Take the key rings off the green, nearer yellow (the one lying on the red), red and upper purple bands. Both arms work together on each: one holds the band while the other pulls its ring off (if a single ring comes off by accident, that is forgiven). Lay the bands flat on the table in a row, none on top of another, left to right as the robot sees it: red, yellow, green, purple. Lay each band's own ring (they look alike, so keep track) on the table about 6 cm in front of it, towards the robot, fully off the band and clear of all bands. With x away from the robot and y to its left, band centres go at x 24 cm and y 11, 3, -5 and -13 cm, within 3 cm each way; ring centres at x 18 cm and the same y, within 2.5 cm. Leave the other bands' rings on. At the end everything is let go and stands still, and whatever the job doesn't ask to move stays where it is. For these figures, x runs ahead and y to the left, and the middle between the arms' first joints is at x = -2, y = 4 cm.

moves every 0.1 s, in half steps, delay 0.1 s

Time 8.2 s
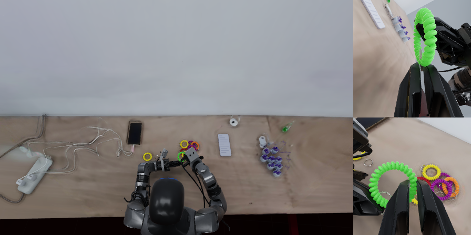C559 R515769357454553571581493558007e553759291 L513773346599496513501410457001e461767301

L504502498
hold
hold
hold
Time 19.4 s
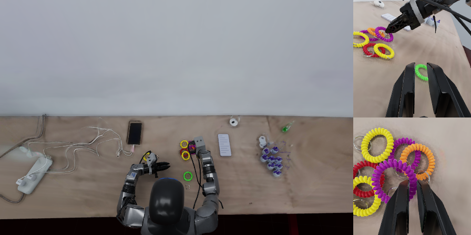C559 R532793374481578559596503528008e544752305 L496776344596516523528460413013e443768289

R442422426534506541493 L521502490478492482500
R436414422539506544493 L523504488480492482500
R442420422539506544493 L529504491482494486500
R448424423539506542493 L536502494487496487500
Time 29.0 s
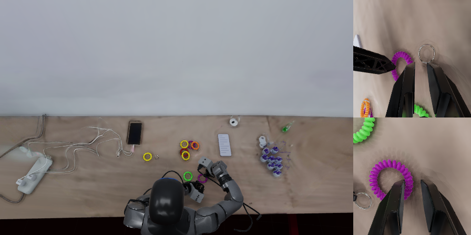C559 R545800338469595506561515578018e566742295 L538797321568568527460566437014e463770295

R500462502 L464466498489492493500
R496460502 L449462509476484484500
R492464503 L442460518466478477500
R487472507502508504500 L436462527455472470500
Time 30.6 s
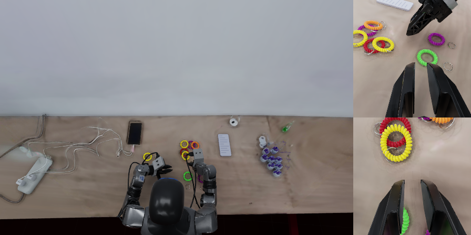C559 R526792354484583553599514507018e540762295 L496774340588541522533480408014e448769290

R486492524514530499500e469508493 L459484514470484483500
R491492515510514499500e493502495 L478492504483494490500
R481494506506500503500 L490496501491498495500
R480494502502494502500 L496498498
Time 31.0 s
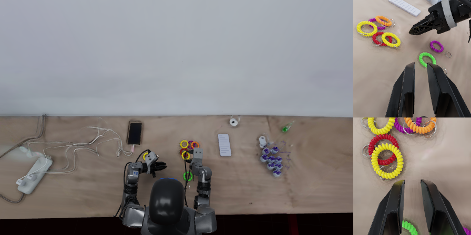C559 R528791357495581559599512492018e534764294 L491773342589538524537467413014e447768292

R480496500502494502500 L498498498
R482496502502494500500 L498498498
R478492502504492502500 L498498498
R482494502502494502500
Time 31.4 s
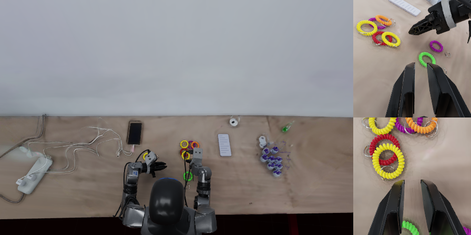C559 R527791357495581559599512492018e534764294 L491773342590538524537466414014e447768292

R488494501
R494498501
hold
hold
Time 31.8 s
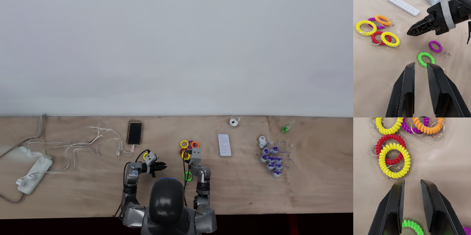C559 R525791357493580559599513494018e534764294 L491773342590538523537465414014e446768292

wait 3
R499508508
R498516516 L502500500498500498500
R495530531 L504500500492500497500
R496542539 L506502501489498495500
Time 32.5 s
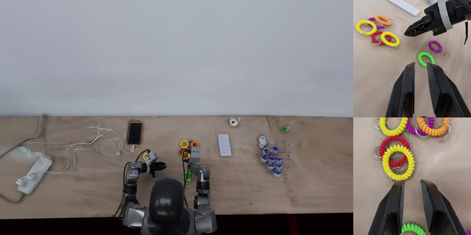C559 R524792359491580560599514495018e535763295 L491773342590537523537465414014e447768292

R498544538 L510504499485498493500
R501542534 L510506499485498493500
R504532524 L510504501485500493500
R506522516 L510504501485500493500
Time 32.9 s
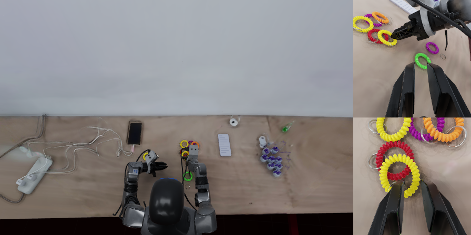C559 R522799364491580559599514495018e535761298 L492773342591536521536457417014e448768294

R507512507 L512504499483500492500
R509504505 L514506497483500492500
R508500503 L512504497483500492500
R508500503 L512504499485500493500
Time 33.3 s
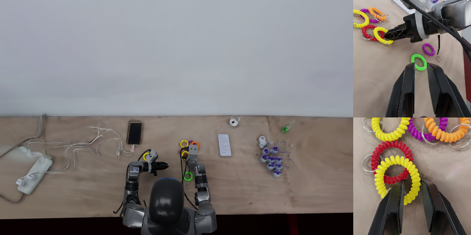C559 R522801365491580559599514495018e535761299 L493774343592535518535448422014e449768295

R508500501502502498482 L512502499485500491500
R508500501502502498482 L512504499485500491500
R506500501502500498491 L512504499485500491500
R504500500500500498491 L512504499485500493500
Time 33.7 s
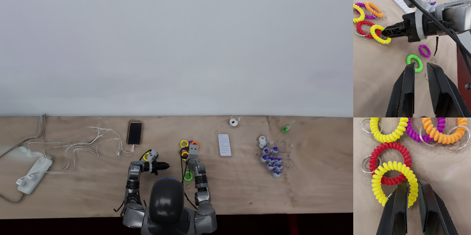C559 R523801366492580560599513495010e535761299 L495775343593532516533440427014e450768296

R502494498500500500491 L512502499483500494500
R500484496 L512502499483500494500
R494462484506500501491 L512502497483500492500
R489446475512498503491 L514504497485500491500
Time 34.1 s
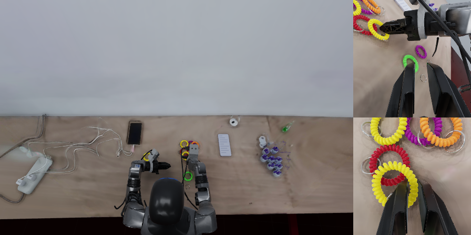C559 R523799366494579560599512495010e536761298 L496775343594530513531433433014e452767298

R476426458529494505491 L514504499485500491500
R469414449543490506491 L516502500485500493500
R462408444553488505491 L522504500487500493500
R452402445559486506491 L528508501491500495500
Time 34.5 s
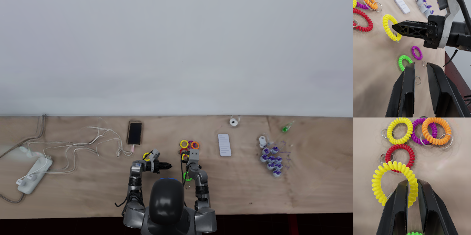C559 R521789358491569572599514499010e536766288 L498776343595527511529426439014e453767299

R461420458549490505491 L528508501
R469438471539492504491 L524506504
R480464486520494502491 L516504502
R491484493508498501491 L510504501
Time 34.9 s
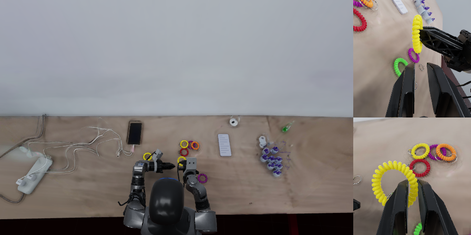C559 R515777351485548586598516509010e537769276 L502777343596525511527423442014e456767299

R496496496 L506504499
L506502499
R500504498 L506502499
R500504498 L504502500
R500504498 L504502500
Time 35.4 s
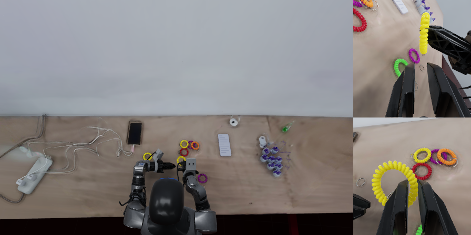C559 R515775351484546588598515510010e538769275 L503777343596526511527423442014e457768299

R500504498
hold
hold
hold
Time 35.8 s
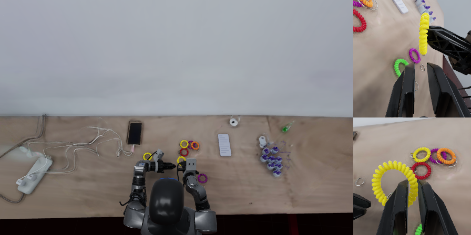C559 R515776350485546587598515509010e538769275 L503777343596526511527424441014e457768299

hold
L506502499
L512504499
L522506498500498498500
L526510497
L526510495
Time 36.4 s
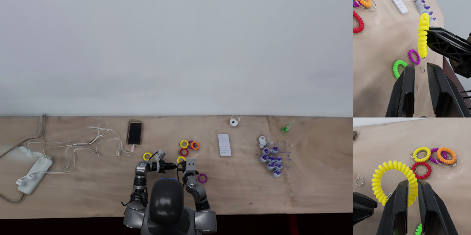C559 R515776350485546587598515509010e538769275 L507777343596525511526423441014e459768299

L512510497
L510510497
L512508499
L514508499
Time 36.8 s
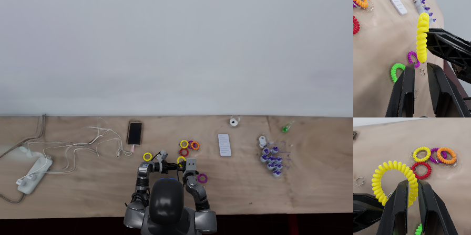C559 R515776350485546587598515509010e538769275 L509778343596525512527424441014e461768298

L514508499
L514506501
L514504501
L510502499
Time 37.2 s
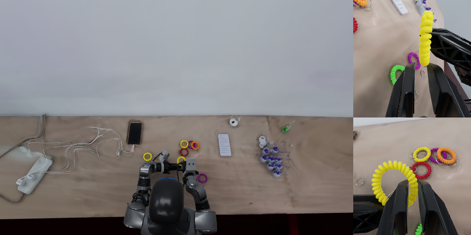C559 R515776350485546587598515509010e538769275 L511779343596525512527423442014e463769298

L504502500
L502502498500500500486
L502502498500500500486
L500502500500498502494
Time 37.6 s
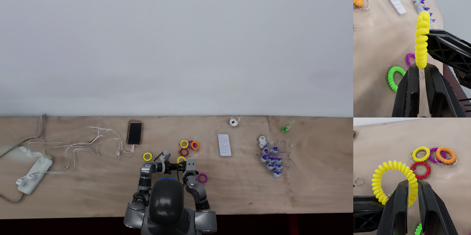C559 R515776350485546587598515509010e538769275 L512779343596524511526423442007e464768298

L498502500500498502494
L498502500500498502494
hold
hold
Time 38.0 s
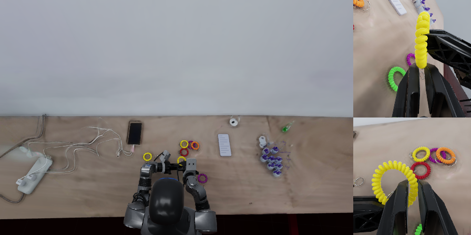C559 R515776351485546587598515509010e538769275 L512779343596525512527423442006e464769298

hold
hold
L500502500500500500514
L500502500500500500506
hold
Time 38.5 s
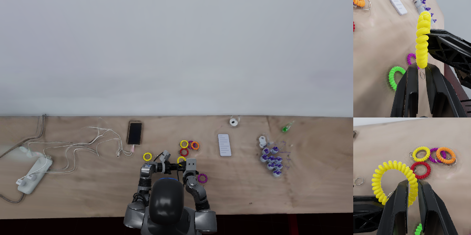C559 R515776350485546587598515509010e538769275 L512780343596526513529424442015e464769298

L502496498
L500500496
L499502494
L499502494
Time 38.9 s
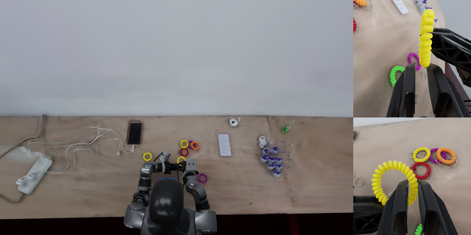C559 R515776350485546587598515509010e538769275 L512780343596526513528423442012e464769297

L502496498
L502496500502502498488
L502496500502502498488
hold
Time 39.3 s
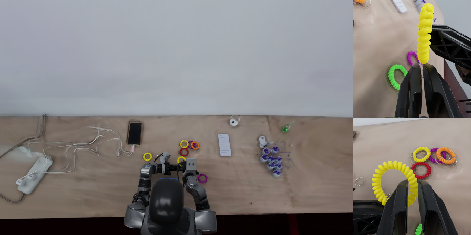C559 R515776350485546587598515509010e538769275 L512780342596525512527423442002e464769297

hold
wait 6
L487500495
L477500488
L458500478
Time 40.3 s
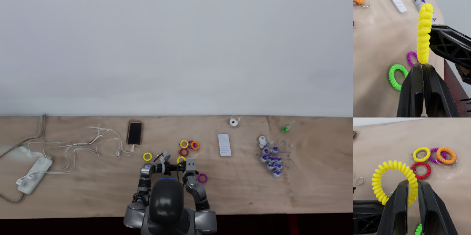C559 R514776350484546587598515510009e538769275 L511780342596525512527424441001e463769297

R508500501 L444500468
R515498505502506498492 L425500457
R533498509503514494492 L412500449494500497499
R552498515505522489492 L416504450492500497499
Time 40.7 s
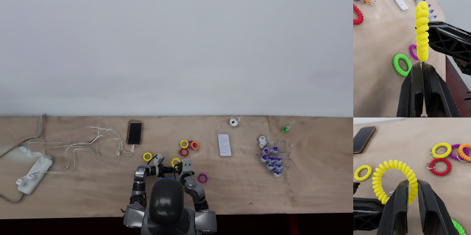C559 R516775351486545588599515508009e537769275 L498782336595527512529424442000e455770292

L442492464
R494502499 L470490479
R496502498 L485492489
L496494496
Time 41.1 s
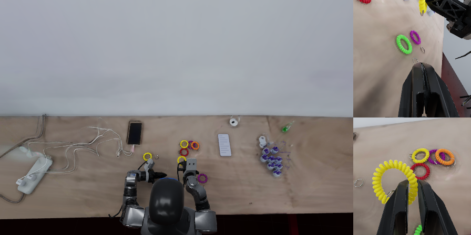C559 R516775351486545588599515508009e538769275 L491781332596526512528424442000e448771287

L496498496
L496498496
L496498496
L498500496
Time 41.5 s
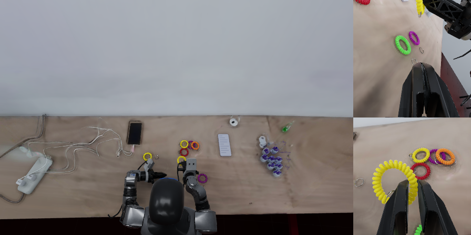C559 R515776351485546588598515509009e538769275 L491781332596525512527424441000e448771287

hold
hold
hold
hold
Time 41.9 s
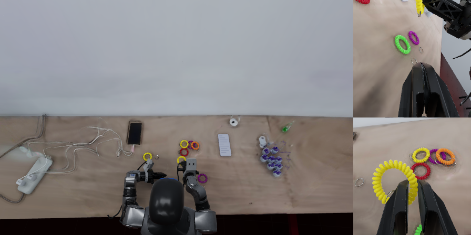C559 R515776351485546588598515509009e538769275 L491781331596525512527423442000e448771287

L515498509500500500514
L528496517500500500506
L549496531498500502507
L560502538
L552506533
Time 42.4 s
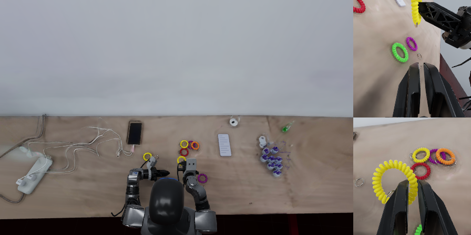C559 R515776351485546588598515509009e538769275 L497779335597523512526424441007e452771290

L545510528496498504505
L540508522
L538506522
L532504519
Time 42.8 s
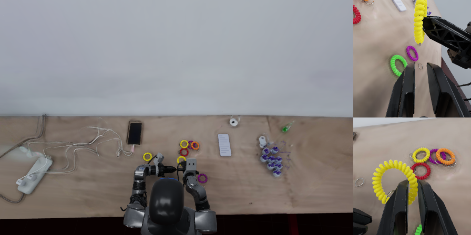C559 R515776351485546588598515509009e538769275 L505779340596523512526423442013e458770295

L528506513
L523506510
L521508506
L521506506
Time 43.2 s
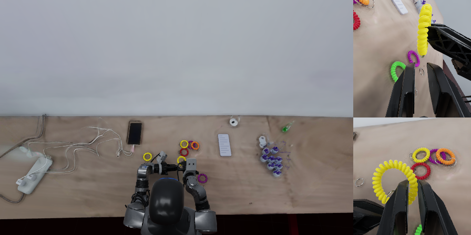C559 R515776351485546588598515509009e538769275 L508779342596524513527423443013e461769296

L519504504
L517504504
L519504504
L517502504
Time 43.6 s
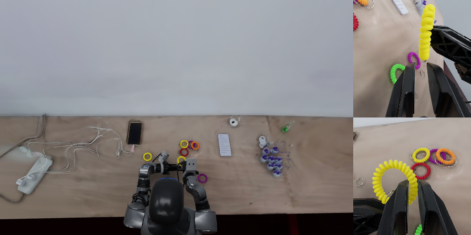C559 R515776351485546588598515509009e538769275 L511780343596524514528422443013e463769297

L512502503
L506502501
L506500501
L506500501
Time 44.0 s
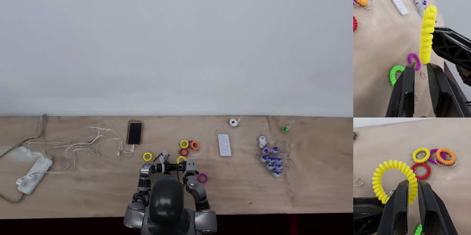C559 R515776351485546588598515509009e538769275 L511780343596524514528423443013e464769297

L506500501
L504502500
hold
hold
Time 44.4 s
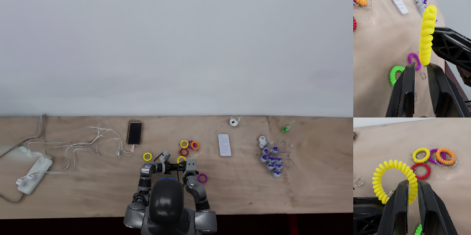C559 R515776351485546588598515509009e538769275 L512780343596525513528423442013e464769297

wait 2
L502496500
L504494500
L502496500
hold
L500498500500500500486
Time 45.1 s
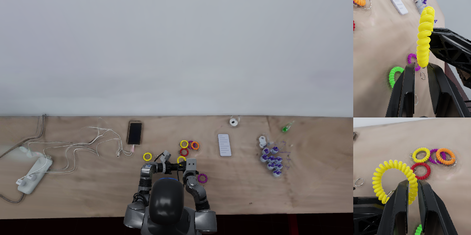C559 R515776351485546588598515509009e538769275 L512780343596525513528423442013e464769297

L500498500500500500486
hold
hold
hold
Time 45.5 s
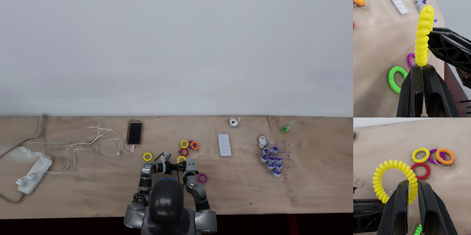C559 R515776351485546588598515508009e538769275 L512780343596525513528423443002e464769297

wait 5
L487500493
L477500488
L457500476
R506500501 L446500467
R517500504502506496492 L427500455
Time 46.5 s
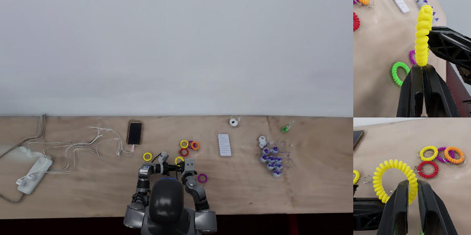C559 R510776349476546586597520516009e537769275 L507780341595527514530426440002e460770295

R533498509501512494492 L414500449493502495499
R554498515503522488492 L418500448491504495499
R579498526506534483492 L427502453489502495499
R598500534508542477492 L450504465489500495499
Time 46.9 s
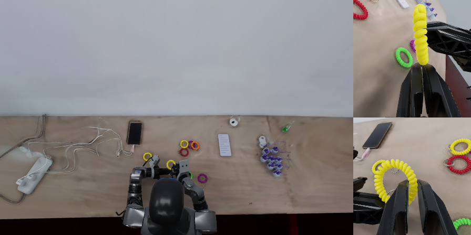C559 R505776347468546583594524523009e536769275 L497779335596526512528426438001e453771290

R548500515505518489492 L468510485494496499500
R488500499 L496498496
R496498500 L496502496
L494504497
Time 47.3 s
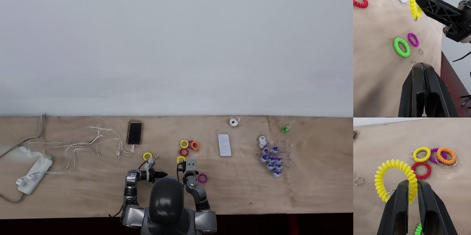C559 R515776350485546587598515509009e538769275 L492780332596525512527425440000e449771288

L496504496
L496502498
L496502498
hold
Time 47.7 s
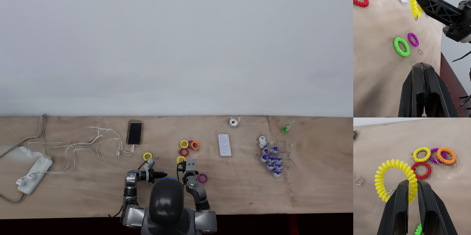C559 R515776350485546588598515509009e538769275 L492780332596524512527424441000e449771287

hold
hold
hold
R503498506508506499492 L511502509502500502514
R505498512516512498492 L522500518506498501506
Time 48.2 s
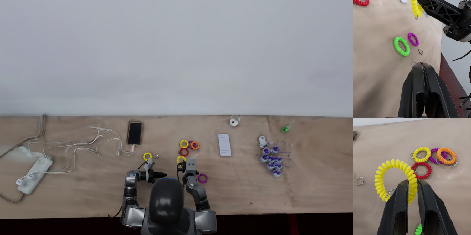C559 R515775351485545588598515509009e538769274 L492780332596524512527423442003e450771288

R508498515522516496492 L544502536514498501505
R510498515524518496492 L555502547520496500500
R507496511516512496492 L562504554522496502507
R503496506508506497492 L557506548520496502506
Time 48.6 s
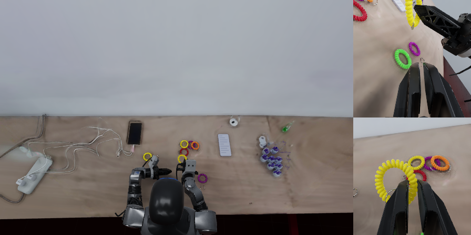C559 R516776353494534594599513501009e537769272 L500779339596521516526428436008e455771291

L544506538516496502500
L537506528512498503500
L535502525510498503500
L534500523508500503500
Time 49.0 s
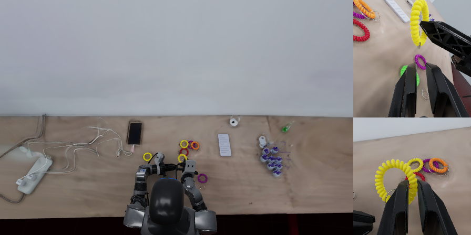C559 R517775353495534594599513500009e537769271 L506780344596520520528432432011e460771293

L526500515508500501500
L523502510506502501500
L523502508
L525500507
